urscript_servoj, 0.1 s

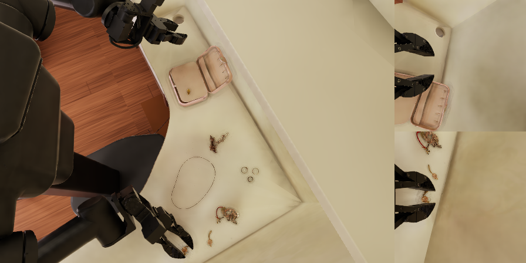R joints 33 -17 24 -124 -28 -1 -78, 272 -301 40, 54 -67 -51, -78 -63 0, 28. L joints 44 46 25 -149 92 27 73, 322 393 164, 60 37 -70, 53 -85 0, 44. Camera 323 -175 876, 3 28 -96, 99 -11 0
servoj([0.5774, -0.2913, 0.4153, -2.1576, -0.4843, -0.0260, -1.3555]) # right
rq_move(187) # right
servoj([0.7681, 0.7970, 0.4445, -2.5989, 1.6035, 0.4745, 1.2805]) # left
rq_move(149) # left

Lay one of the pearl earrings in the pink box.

servoj([0.5771, -0.2930, 0.4156, -2.1648, -0.4766, -0.0300, -1.3584]) # right
rq_move(255) # right
